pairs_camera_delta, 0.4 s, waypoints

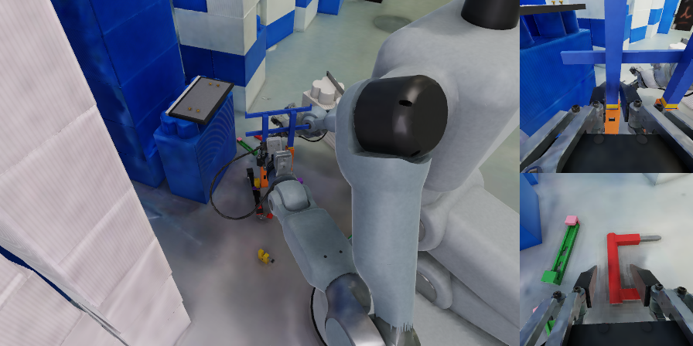R 31 -150 1439, -58 16 80, 61 -56 56, 45. L 17 -93 1022, -19 -53 82, 98 -14 14, 16. Camera 1000, 0 -67 -75

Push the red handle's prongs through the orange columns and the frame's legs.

R: position x=-6 y=+2 z=+11 rotation rx=+0.4 ry=+0.0 rz=-0.6 grip=-1 | L: position x=+0 y=+0 z=+0 rotation rx=+0.0 ry=+0.0 rz=-0.1 grip=-16
